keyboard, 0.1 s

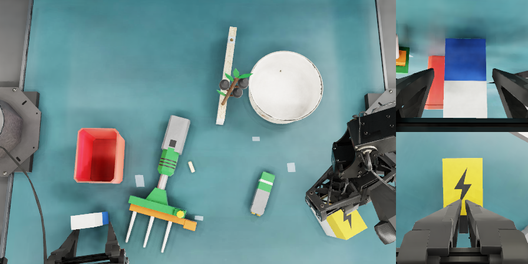R 275 657 -6, 23 86 -46, -89 -1 -46, 3. L -217 742 -58, -10 64 76, -99 0 -13, 63. Camera 791, 0 98 20, 100 0 0

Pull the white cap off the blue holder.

R> x1 L> w1
